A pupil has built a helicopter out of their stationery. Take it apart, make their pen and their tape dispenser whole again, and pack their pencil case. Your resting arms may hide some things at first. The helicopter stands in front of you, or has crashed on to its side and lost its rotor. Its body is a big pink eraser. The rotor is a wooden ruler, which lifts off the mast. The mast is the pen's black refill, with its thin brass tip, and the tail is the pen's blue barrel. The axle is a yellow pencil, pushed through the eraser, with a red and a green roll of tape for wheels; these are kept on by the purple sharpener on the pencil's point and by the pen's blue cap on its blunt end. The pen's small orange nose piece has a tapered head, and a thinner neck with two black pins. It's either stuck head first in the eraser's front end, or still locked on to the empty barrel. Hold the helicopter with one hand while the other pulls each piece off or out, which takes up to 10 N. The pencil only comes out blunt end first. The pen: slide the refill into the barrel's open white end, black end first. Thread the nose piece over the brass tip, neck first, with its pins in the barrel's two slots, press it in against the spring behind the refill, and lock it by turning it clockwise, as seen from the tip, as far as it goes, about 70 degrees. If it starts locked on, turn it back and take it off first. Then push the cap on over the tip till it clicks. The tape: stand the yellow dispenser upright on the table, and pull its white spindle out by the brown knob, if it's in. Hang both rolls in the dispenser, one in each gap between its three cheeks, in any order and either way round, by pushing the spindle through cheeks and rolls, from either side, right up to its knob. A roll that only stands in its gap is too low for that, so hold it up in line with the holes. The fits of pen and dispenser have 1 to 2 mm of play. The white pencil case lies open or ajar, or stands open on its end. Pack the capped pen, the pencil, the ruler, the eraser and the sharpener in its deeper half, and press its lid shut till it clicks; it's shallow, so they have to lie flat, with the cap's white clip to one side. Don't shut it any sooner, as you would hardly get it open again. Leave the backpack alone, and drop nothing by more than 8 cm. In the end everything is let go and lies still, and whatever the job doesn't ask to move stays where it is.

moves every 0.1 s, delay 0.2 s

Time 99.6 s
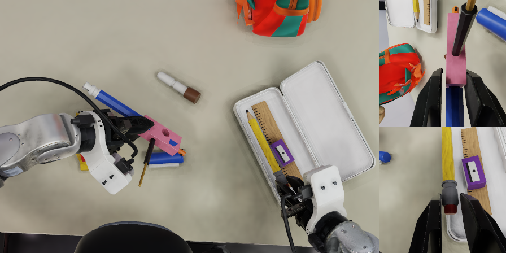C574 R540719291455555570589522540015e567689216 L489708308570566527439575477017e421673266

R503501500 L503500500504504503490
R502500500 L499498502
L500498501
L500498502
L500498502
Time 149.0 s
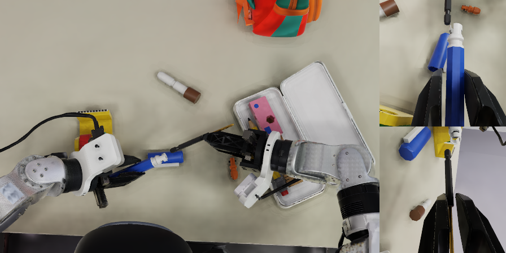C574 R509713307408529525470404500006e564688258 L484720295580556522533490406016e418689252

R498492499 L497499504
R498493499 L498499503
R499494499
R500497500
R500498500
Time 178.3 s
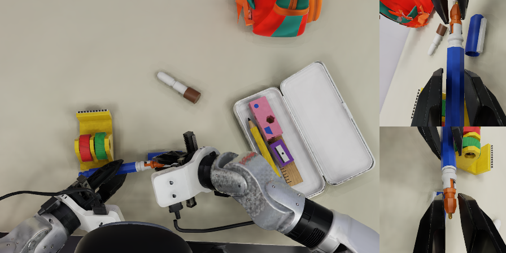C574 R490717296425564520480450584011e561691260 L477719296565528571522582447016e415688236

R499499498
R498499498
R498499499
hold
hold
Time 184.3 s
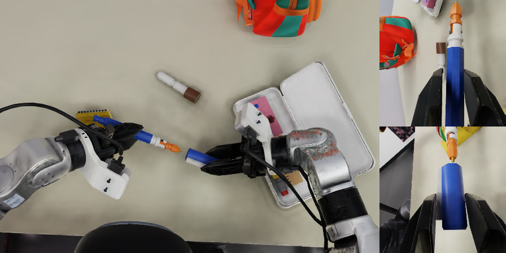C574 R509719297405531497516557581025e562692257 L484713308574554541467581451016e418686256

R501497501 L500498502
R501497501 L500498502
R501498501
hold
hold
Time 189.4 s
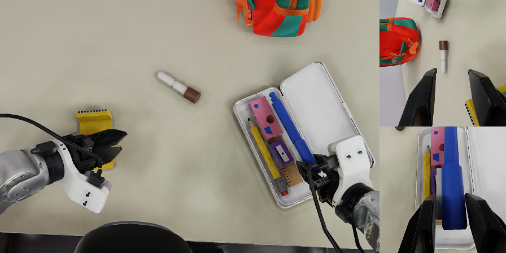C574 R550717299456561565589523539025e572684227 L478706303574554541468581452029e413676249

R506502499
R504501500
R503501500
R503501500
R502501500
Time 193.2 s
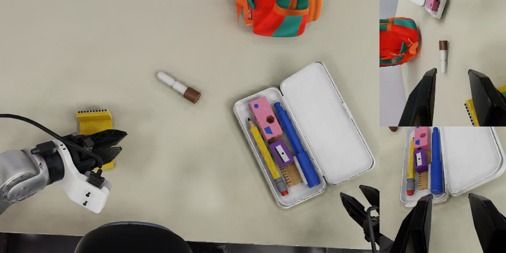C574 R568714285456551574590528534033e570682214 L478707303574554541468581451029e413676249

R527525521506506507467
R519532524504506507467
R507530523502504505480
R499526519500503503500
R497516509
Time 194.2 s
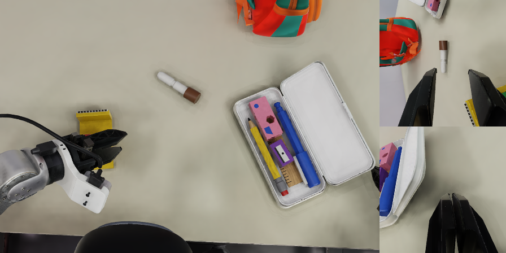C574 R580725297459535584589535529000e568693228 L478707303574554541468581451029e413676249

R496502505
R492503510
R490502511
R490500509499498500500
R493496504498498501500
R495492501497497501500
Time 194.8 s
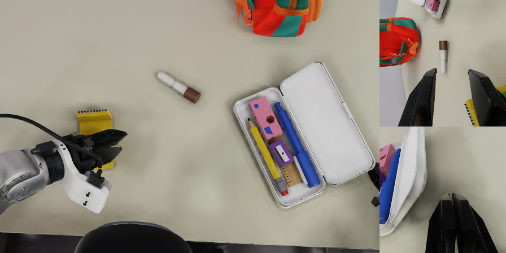C574 R578726300459535584589534529000e568693229 L478707303574554541468581451029e413676249

R497489499498497501500
R497487499498498502500
R496487498498498502500
R496486498498498502500
R495487499499498502500
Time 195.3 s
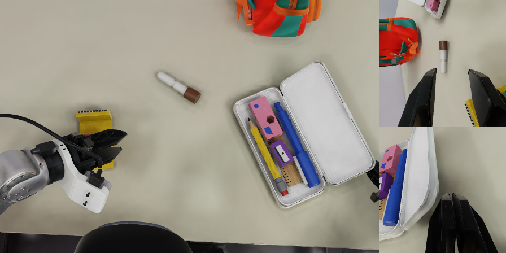C574 R576723300456539581588536531000e569691230 L478707303574554541468581451029e413676249

R495487499499498502500
R495487498499498501500
R495486498499498501500
R494487498499498502500
R493487498499498502500
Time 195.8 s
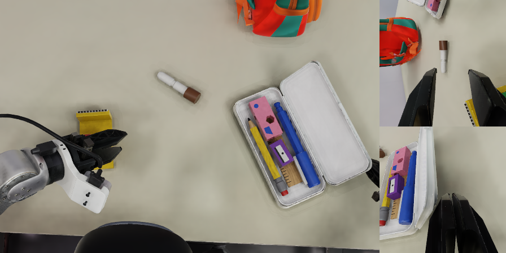C574 R574719299453541578587538532000e571689228 L478707303574554541468581451029e413676249

R493488497499498502500
R492488496499497502500
R492488497499497502500
R492488497498498501500
R492489497498498501500
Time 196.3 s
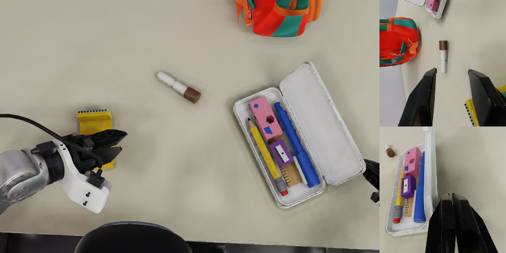C574 R571715298449542575585541534000e572686227 L478707303574554541468581451029e413676249

R491490496
R492491496499498502500
R491491496499498502500
R492492497498498502500
R491492496498498501500
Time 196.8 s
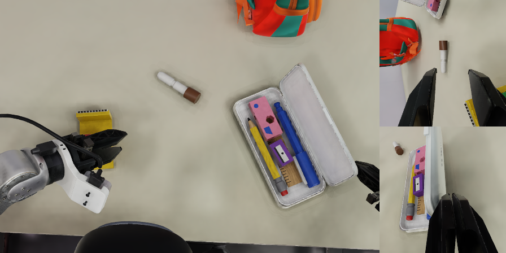C574 R568713296447544572583543535000e572684225 L478707303574554541468581451029e413676249

R491493496498498501500
R490493496498497501500
R490494496499497501500
R491494496498498501500
R489495495498498502500
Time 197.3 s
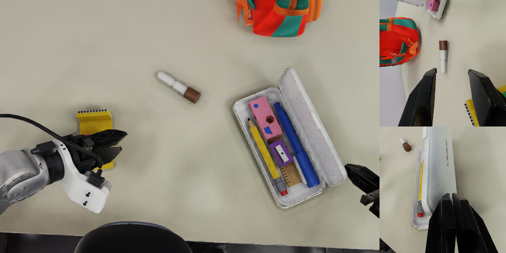C574 R564711294444546569582545536000e573682224 L478707303574554541468581451029e413676249

R488496494497498502500
R487497493497497502500
R486497493497497501500
R485499492496496501500
R483501492496496501500
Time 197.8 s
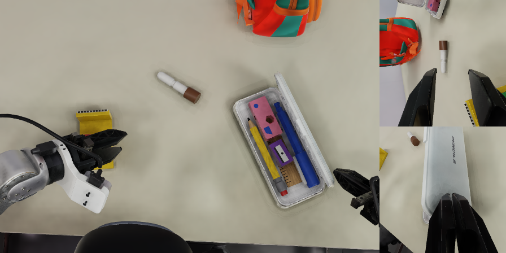C574 R559710292441548565580547538000e573682223 L478707303574554541468581451029e413676249

R483504492495496501500
R482507491495496501500
R482510490494496502500
R483511491494495502500
R484514492494495501500
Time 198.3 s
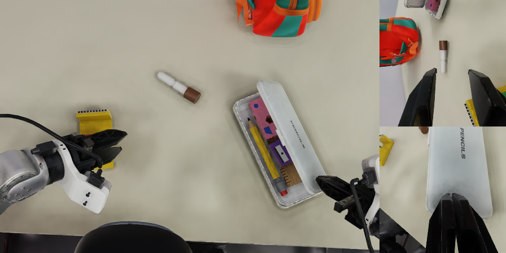C574 R552712289437552558578549539000e573681223 L478707303574554541468581451029e413676249

R486514493494495501500
R488516494494496500500
R490518494494496500500
R492519495494496499500
R494520496494496499500
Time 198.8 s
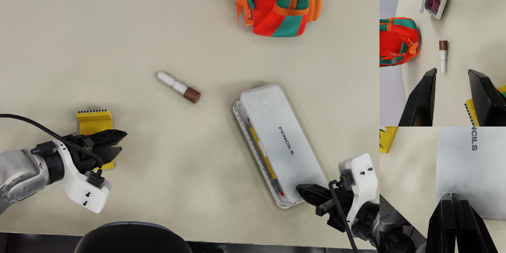C574 R546718287432556549574554541000e572683225 L478707303574554541468581451029e413676249

R497516497495498499500
R500514496496500499500
R501507498
R501504500
R501503500
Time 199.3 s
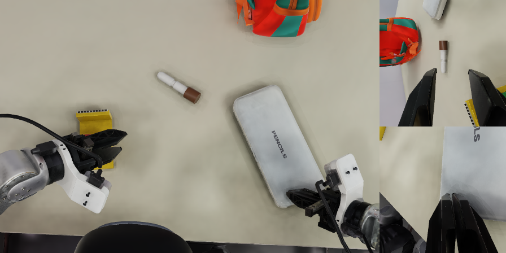C574 R544724286431559542572556541000e572684227 L478707303574554541468581451029e413676249

R501503500
R502503499
R502503499
R502503499
R502503499
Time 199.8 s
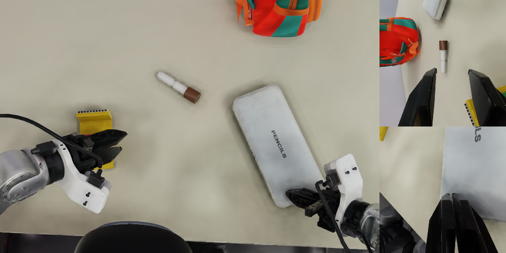C574 R543724286430558542572556542000e572685227 L478707303574554541468581451029e413676249

R501502499
R501502499
R501502499
R501502499
R501502499
R501502499
R501502499
R501502499
R501502499
R501503499
R501504499
R501505499
R501506499
R502506499
R502506498
R502506498
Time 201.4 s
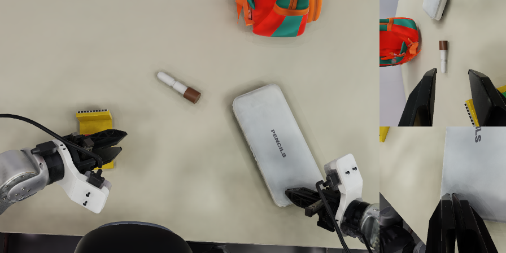C574 R543724286430557543571556542000e572685227 L478707303574554541468581451029e413676249

R502506498
R502506497
R502506497
R502506497
R502506498
R502506498
R502506497
R502506497
R502506497
R502506498
R503508497
R504510496
R504512495
R505513495497501498500
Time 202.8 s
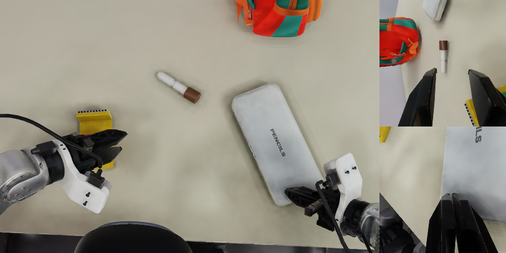C574 R543724287429556543571556543000e572685227 L478707303574554541468581451029e413676249

R505512495497501498500
R505512495496502497500
R505512495496502497500
R505512495496502496500
R505512495496502496500
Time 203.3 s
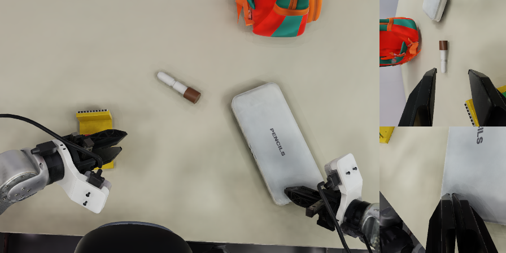C574 R543724287428553544569556546000e572686227 L478707303574554541468581451029e413676249

R505512494495502496500
R505512494495502496500
R505512495495502496500
R505512495495502496500
R505512494495502496500
R506512494495502496500
R506512494495502496500
R506512494495502496500
R503506497498501498500
R500499500500500500500
R501486501501499498500 L490498505490497497530
R502474501501498497500 L480497510479494494530
R483474520506492491537 L470495516469491490518
R459476540513485489537 L466495518465490488500
R445489549514481484527 L464502513463489487500
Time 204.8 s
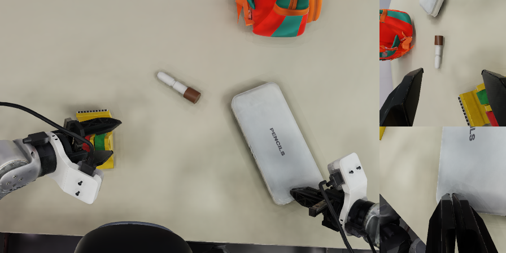C574 R544721287432559543573552545004e572684229 L474706305573558536472574439057e414676251

R445500546511481482508 L462508507462488487500
R448509546510482480500 L467517496462488487500
R452513547510483479500 L473523490462488487500
R459515544510485480500 L482525486466489489500
R465515541510486482500 L488524486469490490500
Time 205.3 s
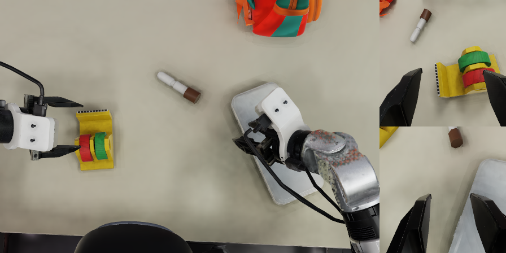C574 R522716311436566539566522572036e566686255 L460710309579560515494532405058e416680256

R474516530507490488500 L500520491479494494500
R479516521505494493500 L510518496488496496500
R488508511503497498500 L509511499495499499500
R492497508503497500500 L504504500
R495490506503497501500
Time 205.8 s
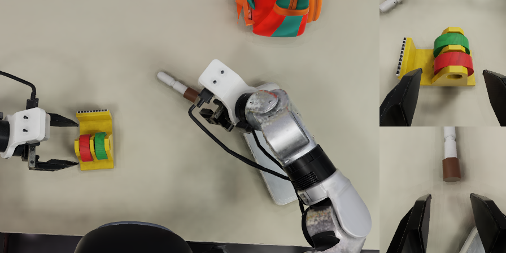C574 R510726325446576536558503582036e554685271 L458719304584555504506498400058e418684257

R493489504503497502500
R492489503503497503500
R492489503503497503500
R493490502502498502500
R495493502
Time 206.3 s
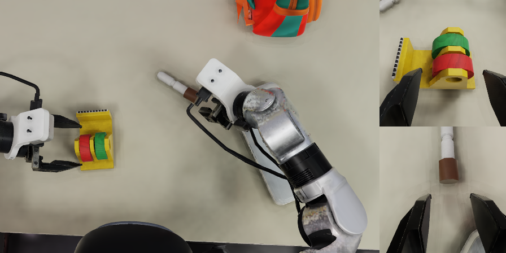C574 R510726326446576536557501582036e552686272 L459720304584554503506497400058e418684257

R497496500
hold
hold
hold
hold
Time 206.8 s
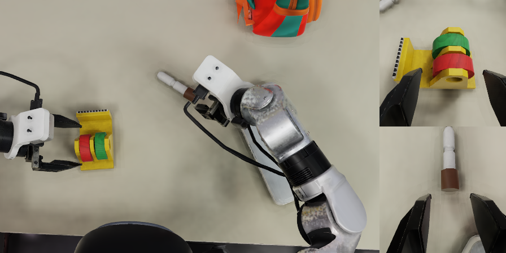C574 R509724326445575537556501583036e552685272 L459720304584555503506497400058e418684257

R496507503 L508505501
R490514507 L516511502
R489517509501500500500 L520513502501499500500
R493516509 L519512501
R497511507 L513508500
R498508504 L509506499
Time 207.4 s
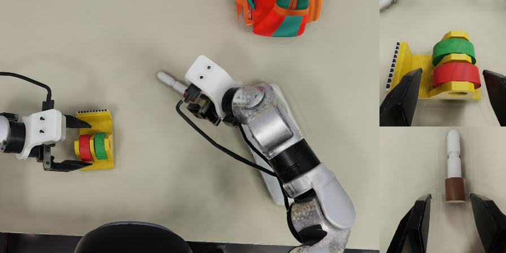C574 R505728328443574536556502583036e549687273 L463723305583555505507498400058e419686258

R500504503501500499464 L505503499499501500460
R500502501501500499464 L504502499499501500460
R501501501501500499477 L503501499500501499460
R500502500501500499480 L502501499500500499460
R500502500500499499480 L502501499500500499460
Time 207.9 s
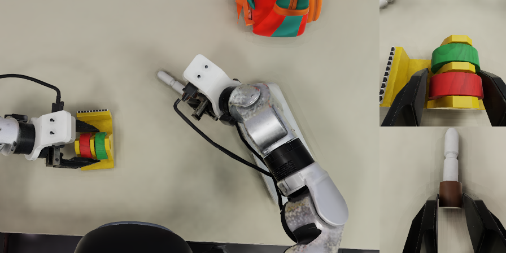C574 R504730329444574537556502583021e547688274 L465725305583556505507498400046e419687258

R500502500500499499480 L502501499
L502501499
L501501499
hold
hold
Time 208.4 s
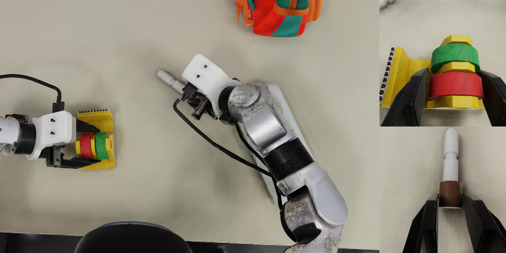C574 R504730330444574537556501583021e547687274 L466725305583556505507499400046e420687258

R503490496501497500490 L501499499
R505479493502494500490 L501496498
R504481477508483500490 L500495498
R501490464511473501490 L499493500
R485493456515464501490 L498491501
R470489458517462500490 L498489502
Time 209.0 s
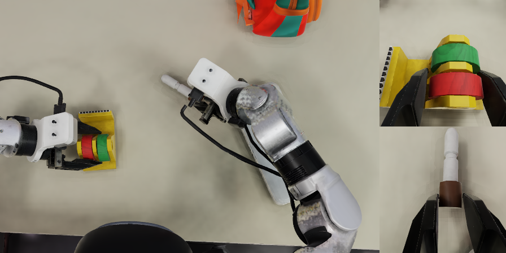C574 R507726325442574534547496588021e551686272 L466725304583556505507498400046e419687258

R464488463516465501490 L499490502
R469490467513470500490 L499493502
R475494478509479500490 L499494503
R477495485506486500490 L498495503
R484495494504493501490 L498495503
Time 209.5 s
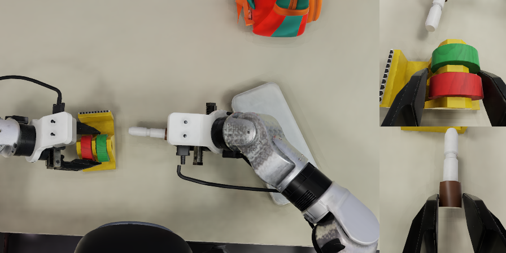C574 R496724309429569516500477597021e557687268 L466723304583556504507497400046e419686257

R493496497502497501490 L499495503
R499497501 L499495503
R499497501 L499497502
R499497501 L500498501
R499497501
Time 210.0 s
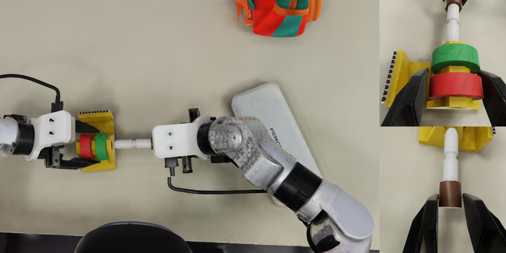C574 R491723306428569512491474596021e555687269 L466722305583555505508498400046e419685257

R499497501
R499497501
R500498501
hold
hold
hold
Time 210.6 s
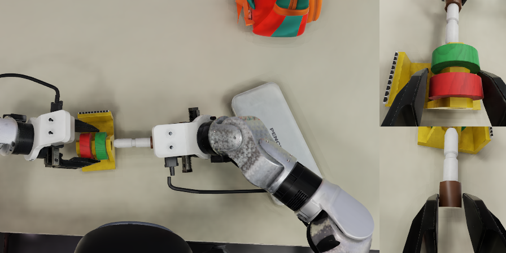C574 R491722307428568512491473596021e555687269 L466722305583555505508498400046e419685257

hold
R501500500501497500490
R501500501503494499490
R498500501503495499490
R495501501
R491501499
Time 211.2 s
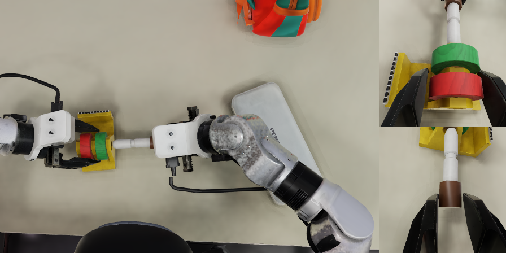C574 R491722307427568511487471595021e555687269 L466722305583555505507498400046e419685257

R490502499
R489502499
R486501498
R485501498
R484501498
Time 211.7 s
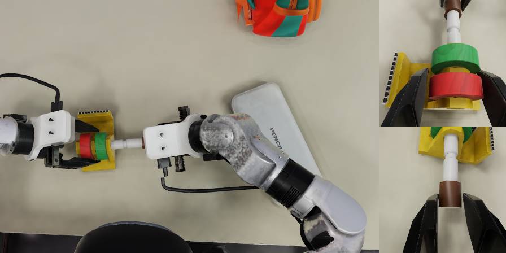C574 R487722307427568510486471595021e552687270 L466722305583555505507498400046e419685257

R485501498
R485501498
R485501498
R484501498
R486501498
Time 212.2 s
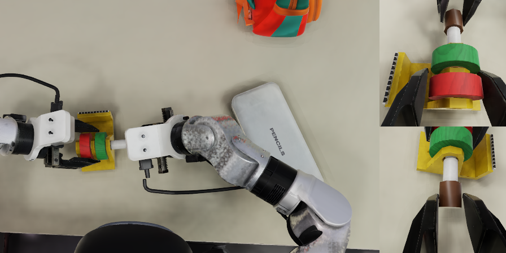C574 R480722306427568510486471595021e548688273 L466722305583555505508498400046e418685257

R489501499
R490501499
R490501499
R495501499
R500501500
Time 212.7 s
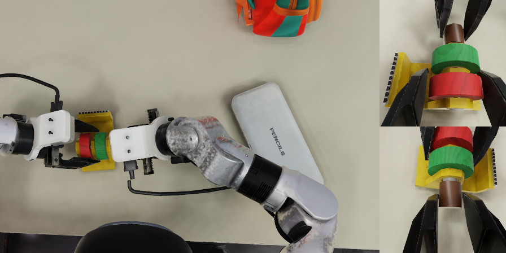C574 R475722305427568510486471595021e544689274 L466722305583556505508498400046e418685257

hold
hold
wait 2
R499501500500500500516 L500500500500500500516
R500500500500500500516 L500500500500500500516
R500500499500500500513 L501500500500500500514
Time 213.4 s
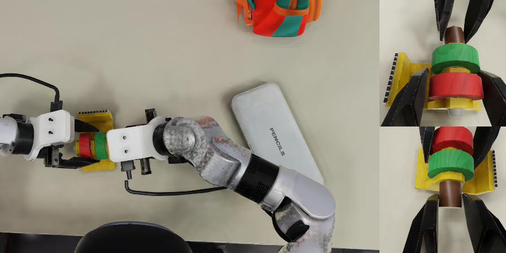C574 R474722306428568510486471595021e543689275 L466722305583556505508498400046e418685257

R500501500
hold
hold
hold
R506494499 L495495497
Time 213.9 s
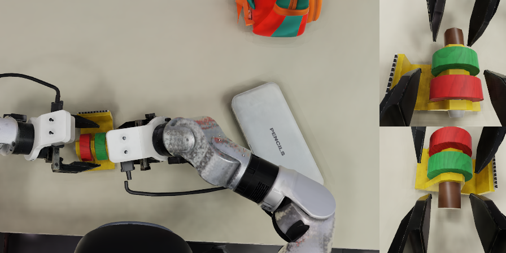C574 R474722306428568511486470594035e544689275 L466722305583555505507498400060e418685257

R512488499 L491488493
R519480497 L485480488
R522474496 L482475484
R521474496 L483475485
R518476496 L487476487
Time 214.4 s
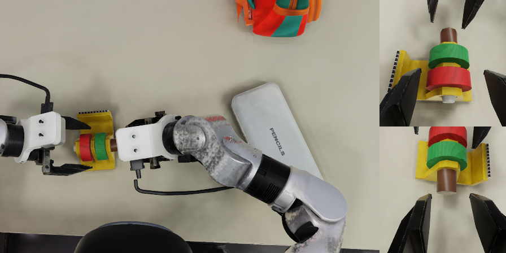C574 R480719306429569512486470594035e547687274 L462717302583556506508498400060e416682255

R511482497 L492483492
R507486498 L494489495
R502492499 L497495497
R501495500 L496498498
R500497500 L497499499
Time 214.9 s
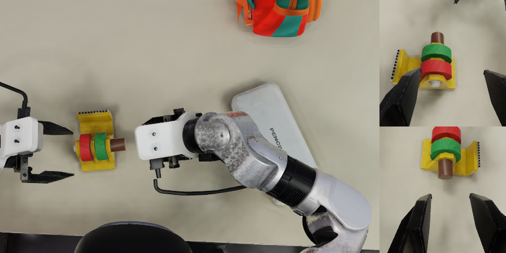C574 R486712304428569511486470594035e553683272 L458710298583555506508498400060e413675250

R500497500 L497500500
R500497500 L497501500
R500497501 L497501500
L498501500
hold
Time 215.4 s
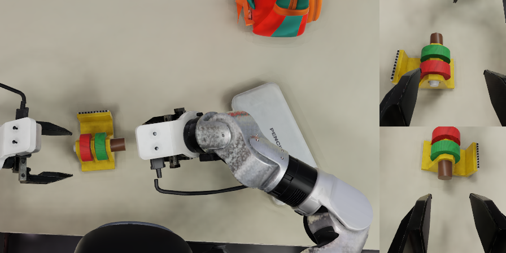C574 R486711304428568511486470594035e553683272 L458709298583555505507498400060e413674250

hold
hold
hold
hold
hold
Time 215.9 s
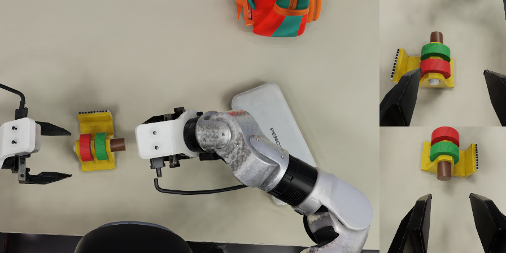C574 R486710304428568511486470594035e553683272 L457710298583555506508498400060e413674250

hold
hold
hold
hold
hold
